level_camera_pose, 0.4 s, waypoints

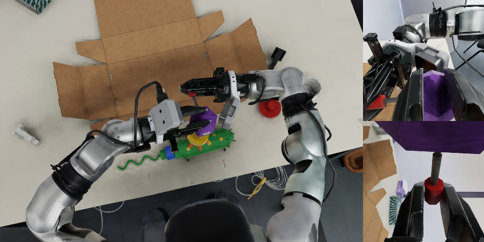R 7 713 275, -100 0 -7, 0 -100 1, 14. L 43 677 202, 94 21 27, 27 3 -96, 21. Camera 933, 0 96 27, 100 0 0
R502678319400500493500400501014 L511669301594521527527503404021

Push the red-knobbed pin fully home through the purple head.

R503679316400500494500400502000 L510673301593525527528500404020
